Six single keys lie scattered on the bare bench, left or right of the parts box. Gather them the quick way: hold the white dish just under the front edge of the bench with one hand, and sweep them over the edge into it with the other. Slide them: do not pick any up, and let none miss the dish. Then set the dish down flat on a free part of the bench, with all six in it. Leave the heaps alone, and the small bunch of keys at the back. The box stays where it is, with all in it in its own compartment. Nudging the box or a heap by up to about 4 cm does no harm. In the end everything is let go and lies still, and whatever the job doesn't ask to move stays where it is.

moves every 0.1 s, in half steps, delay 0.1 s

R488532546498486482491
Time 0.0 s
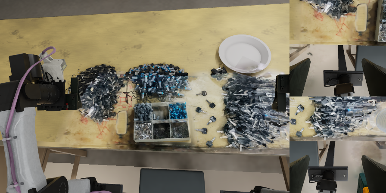C562 R587647314503589546600500493087 L411646327503588548600499495087

R477564594495474464491
R468590621489464453486
R476600622484464446491
R484594621488464439486
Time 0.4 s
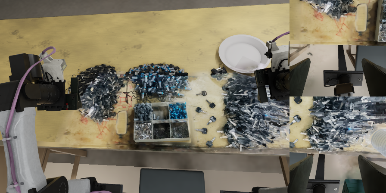C562 R581658331508588547599486510073 L411646327503588548600499495087

R485588623489464437490
R487586623489462435486
R487586625489460435491
R485578629491460435486
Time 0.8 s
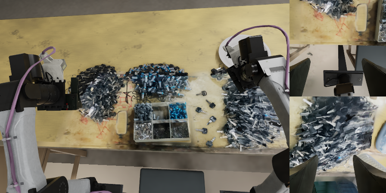C562 R575676353523586546586460531055 L411646327503588548600499495087

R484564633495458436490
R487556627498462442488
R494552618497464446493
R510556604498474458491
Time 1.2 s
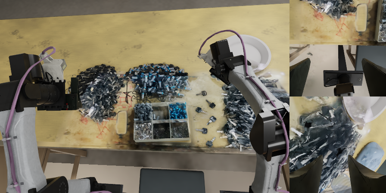C562 R571693374536579549563440550040 L411646327503588548600499495087

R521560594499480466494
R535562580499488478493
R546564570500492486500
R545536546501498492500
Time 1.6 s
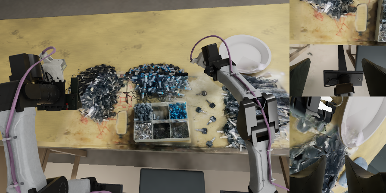C562 R572707388541574553547433557030 L411646327503588548600499495087

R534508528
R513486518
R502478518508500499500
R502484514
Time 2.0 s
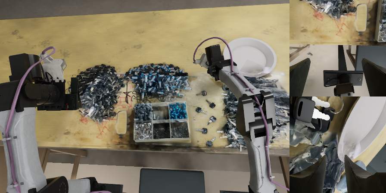C562 R577712391543574552545433559029 L411646327503588548600499495087

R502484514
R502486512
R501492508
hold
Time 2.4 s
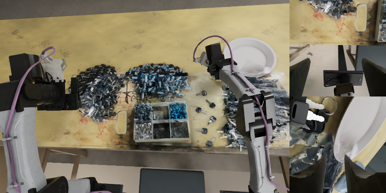C562 R577710393543573553545432557029 L411646327503588548600499495087

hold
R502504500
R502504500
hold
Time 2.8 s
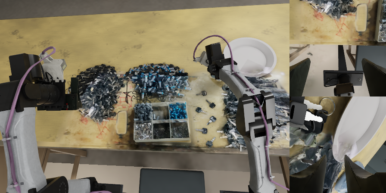C562 R577710393543573554545431557029 L411646327503588548600499495087

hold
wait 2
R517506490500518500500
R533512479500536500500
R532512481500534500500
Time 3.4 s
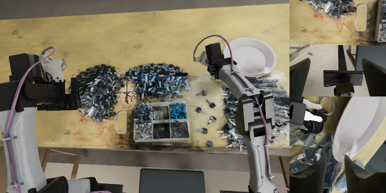C562 R578710393545573551546431556029 L411646327503588548600499495087

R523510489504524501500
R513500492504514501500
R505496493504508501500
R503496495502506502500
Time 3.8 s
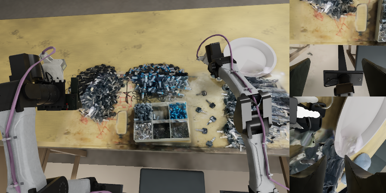C562 R581712391551573546551431551029 L411646327503588548600499495087

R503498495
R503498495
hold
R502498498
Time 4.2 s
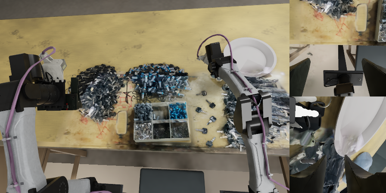C562 R581712391551572546553431550029 L411646327503588548600499495087

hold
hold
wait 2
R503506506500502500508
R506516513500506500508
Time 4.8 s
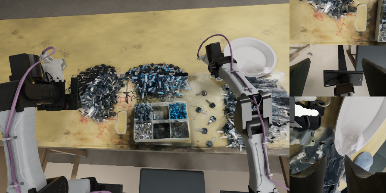C562 R581712391552573545553431550030 L411646327503588548600499495087

R513526520502506500505
R517542518
R520546515
R521540519
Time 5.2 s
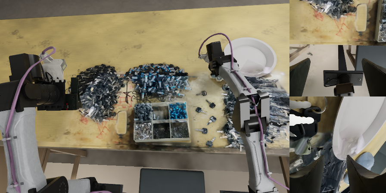C562 R583714393553572544554431548036 L411646327503588548600499495087

R517534522500498500493
R515532520500496500493
R513530520498494500491
R511532519498494500495
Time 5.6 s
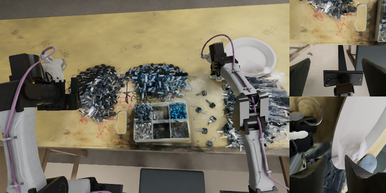C562 R587718395554572544555430546029 L411646327503588548600499495087

R506530515496494501500
R504530512496494503500
R499528508494494503500
R495524505494494503500
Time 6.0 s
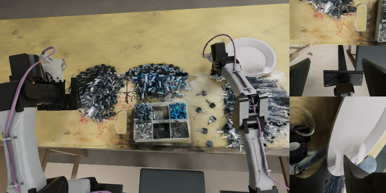C562 R589720397555571545555430545026 L411646327503588548600499495087

R492520503494494503475
R490518501494494503475
R490516501496494501490
R488522500495494505491
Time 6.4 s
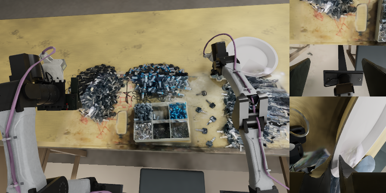C562 R590719398556570545554429545010 L411646327503588548600499495087

R486506500500492498491
R486488500505492491491
R485466496508492487491
R483438496512494486491
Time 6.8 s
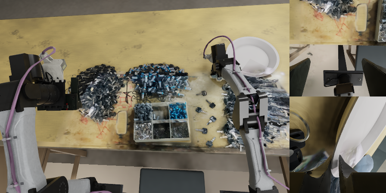C562 R591720398559567546551426543010 L411646327503588548600499495087

R475404493514490488492
R468376488512486486492
R460344487512482486492
R458320492516480488492
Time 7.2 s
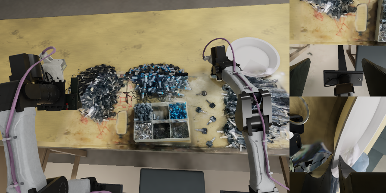C562 R590715396559564549546423543009 L411646327503588548600499495087

R467352496515484490492
R477398497511488492492
R485446496505492493492
R487470496501494494492
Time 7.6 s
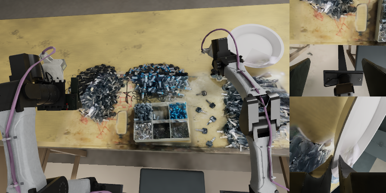C562 R587698396558559557542419541009 L411646327503588548600499495087

R488468498503496494492
R486464500505496495492
R488466500505496495492
R490468499506498497492
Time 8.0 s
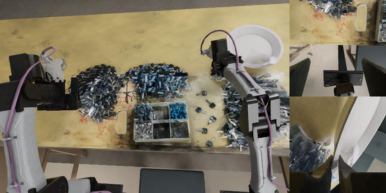C562 R586698395558559557540419543009 L411646327503588548600499495087

R496472501
R500482500
R502494500
hold
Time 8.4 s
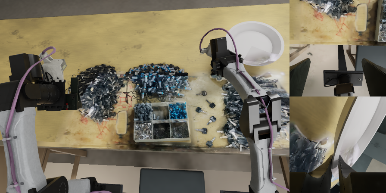C562 R585694395558557559539418541009 L411646327503588548600499495087

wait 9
R479500479498488500492 L517510492509522509495
R456498458498476500492 L534518483521544517495
R428490431494462501492 L549522471528564524492
R407478424494450501492 L551514463532572530495
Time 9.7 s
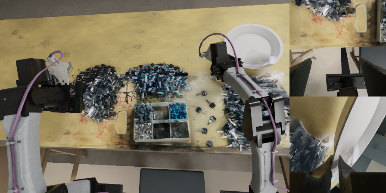C562 R583695390555556561537417542009 L414650326506585552599503484082

R389474412494440501492 L552514465533576532492
R382482403492434501492 L550522471531578532495
R379492396488430500492 L551526473529578532492
R374496392488428500492 L553526473531580532495
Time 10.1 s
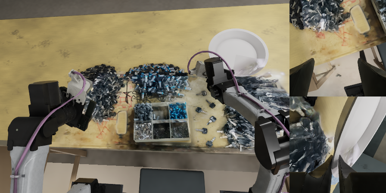C562 R566690374536556575524417551009 L422653321515576563585522452072

R378498394490426499492 L555522472533580532492
R380498393492424501492 L555522472533580532495
R388502392492424499492 L557522474533580532492
R394506391492424499492 L559524474533580534495
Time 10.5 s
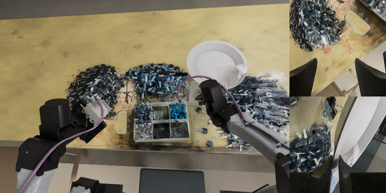C562 R549687355507558581505419558009 L430658316529569566557543430063

R400508393492424499492 L559524474535580532492
R406510392492424499492 L559524474535580532495
R416514388492422497492 L559524474535580532492
R422518386492420497492 L561522471537582531495
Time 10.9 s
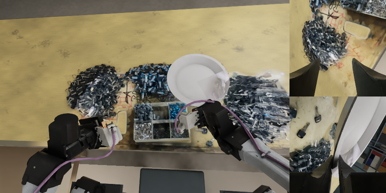C562 R536685337478559578484419557009 L438663311544564563520561424053

R428520385494420497492 L561524471537582531492
R430518385494420499492 L563522471536582529495
R429520383494418499492 L557518474534574526494
R429518381494416499492 L551514477531564522500
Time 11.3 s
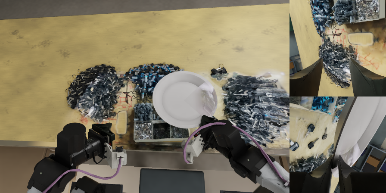C562 R528684319454560566465420548009 L446668307557563553481572434044

R444518413494438499492 L550514479529558518494
R457516449494458499492 L550516481527556517500
R472520476494476499492 L554524484525554517493
R481524482492484497492 L561530488524552515495
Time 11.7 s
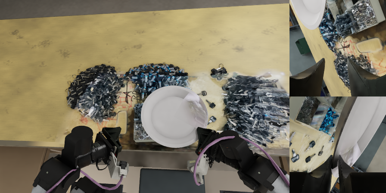C562 R522684309439559552454419537009 L452671305564563544457576452037

R484524484492486497492 L564544499516538512493
R484524484492488499492 L564554511509524509495
R486522486492490499492 L540542509503512506500
R491518491494492499492 L514528502499504506500
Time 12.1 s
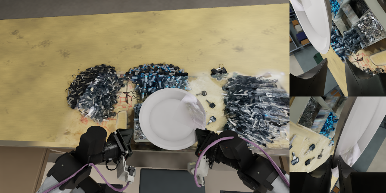C562 R521685308437560549452420536009 L463677306568563537446578468029

R495506497 L502508500
L504500497
L504500497
R502500502 L504500497
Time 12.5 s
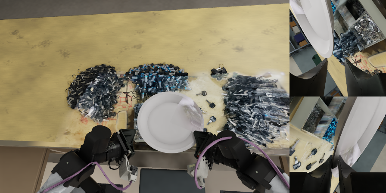C562 R519686306435561545451421536009 L463679306567565536444576467028

R505500503 L504500499
R505500503
hold
hold
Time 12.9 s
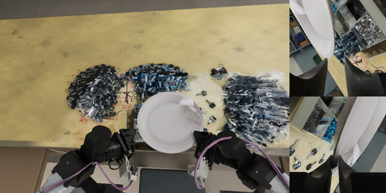C562 R519687306435561545451421536009 L463679306568564536444577468028

hold
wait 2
L520508499499502504500
L540516500497502508500
L544530510495498509500
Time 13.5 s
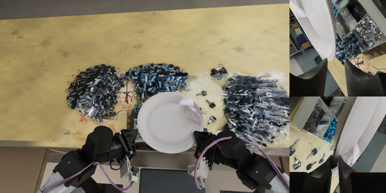C562 R519687306435561545451421536009 L466680306568565534442576470028

L536534523497490505500
L524528525498488502500
L514532516496490503500
L506520511496492501500
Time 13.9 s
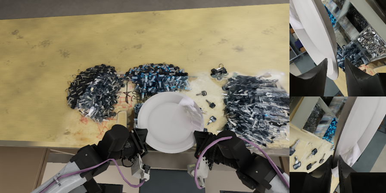C562 R520687306435561545451421536009 L474686308566568533439574470028

L501512508496492501500
L499506504496494499472
L499504504496494499472
L496502503496494499490
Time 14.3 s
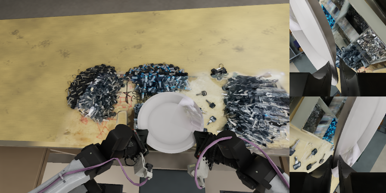C562 R520687306435561545451421536009 L475687309565568534440573469010

L496504501498496500493
L494504501498496500493
L494502501498496500493
L494502501
L494502501
L494502501
L494502501
L496502501
L496502499
L496502499
hold
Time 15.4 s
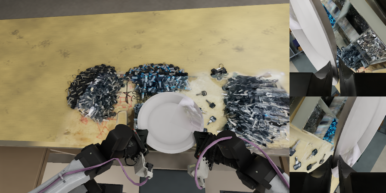C562 R519687306435561545450421536009 L475687309565568534440574468008

R500498500500502500518
R502498500500502500518
R506494497500502500525
R509490491498500500512 L509486505504504497493
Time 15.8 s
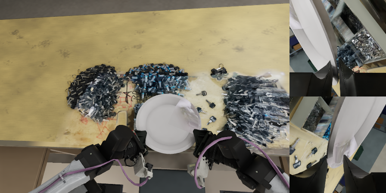C562 R520687307436561546451421536028 L473690309563570534440572465008

R530470472498500500507 L510484503504506497493
R551448459 L510484503504506497493
R559426462501504508500 L510484503504506497493
R558420468500508512500 L510486503504506497493
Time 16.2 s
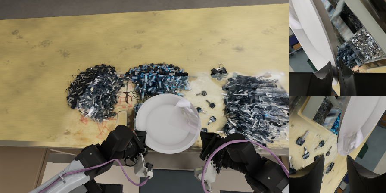C562 R528683302439564547450423540036 L473690309563570534440572464008

R546446482492516515500 L510486501504506497493
R533462493488524518500 L508486503
R531486506479536521500 L506486503
R538496515471550526500 L504492501
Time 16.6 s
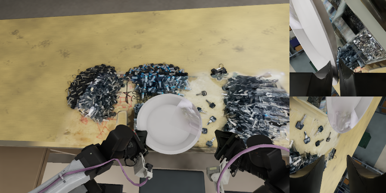C562 R537674300441561554461421547036 L474689309564569533439572467008

R550498527466566531500
R555504533460576532500
R559508536458582534500
R561508536459584536500
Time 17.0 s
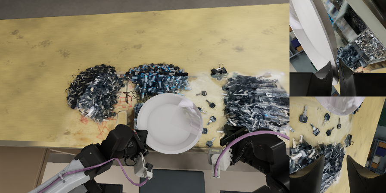C562 R545674305452562562490426566036 L474688309565569533440573467008

R563508536459586536495
R559508534459586536495
R559508534461588536500
R557506533463588537500
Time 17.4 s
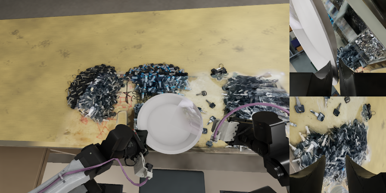C562 R555675312471570566533443575032 L474688309565569533440573467008

R559506532463588537500
R557502533465588537500
R553502535467588537500
R551504535466588535500
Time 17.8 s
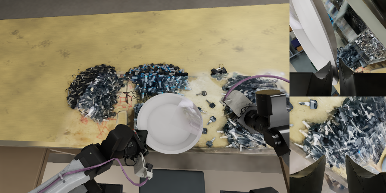C562 R566677318488580559572466560032 L474688309565569533440573467008

R551504535466588535495
R552504537466588535495
R550504538468588535500
R548506538468588535500
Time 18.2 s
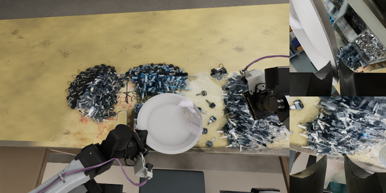C562 R576677324499590544596488525028 L474688309565569534440573468008

R528504526479562525500
R508502515492536515500
R492498503497514508500
R492496499499506506500
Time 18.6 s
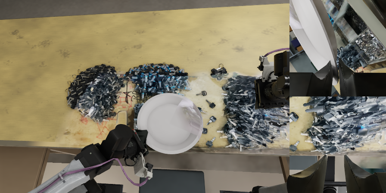C562 R581678328502594534600499496028 L474688309565569534440573468008

R492498499
R492500499
R494500499
R496502501
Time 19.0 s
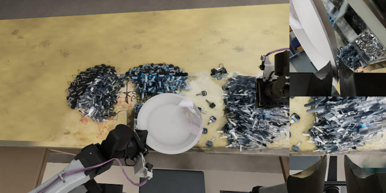C562 R581677328502594534600500493028 L474688309565569534440573468008

R496504501
R496504501
hold
hold
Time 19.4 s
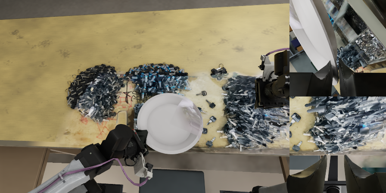C562 R581678328501594533600501493028 L474688309565569534440573468008

hold
hold
L506506457500494498493
L512514414502490498493
L509522388499486496493
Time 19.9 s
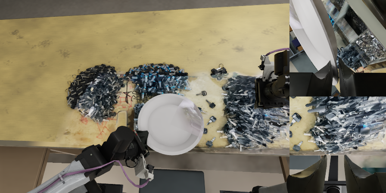C562 R581678328501594533600501493028 L476687305565568534439573470008

L494532396498474498493
L483536409498466500493
L478536416498462500493
L479534420500458498493
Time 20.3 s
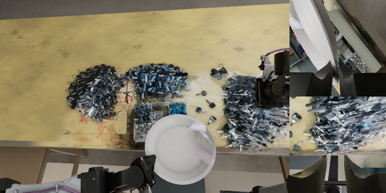C562 R581678328501594533600501493028 L482689283568567531440575472008

L483532420501458496493
L491520417505458491493
L500502415506458483493
L510506408503458477493
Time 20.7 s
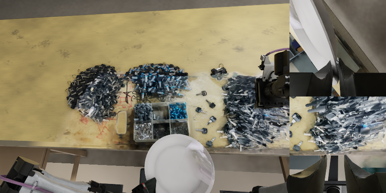C562 R581678328501594533600501493028 L481697264560571538436571469008

L511520404503460475493
L509560420501464476493
L506590441501468476493
L500612474503476479493
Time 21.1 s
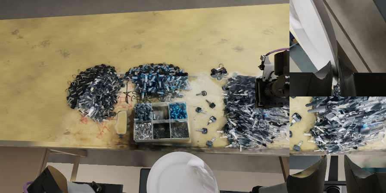C562 R581678328501594533600501493028 L483705246557568546443573463008

L497620496504482483493
R458532486496498499500 L486624518509488491493
R415566471494496499500 L474632534516492500493
R383588458492496499493 L475630540518496502493
